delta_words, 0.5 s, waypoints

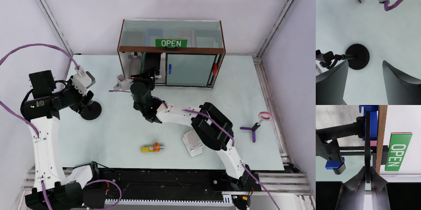R -37 704 596, 5 0 100, 1 -100 0, 6. L -289 669 436, 42 59 68, 69 28 -67, 51. Camera 955, -2 86 51, 100 2 0

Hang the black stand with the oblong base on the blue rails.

R right 1 down 5 away 19 tipright 1 close 6 L right 0 tipaway 0 open 1
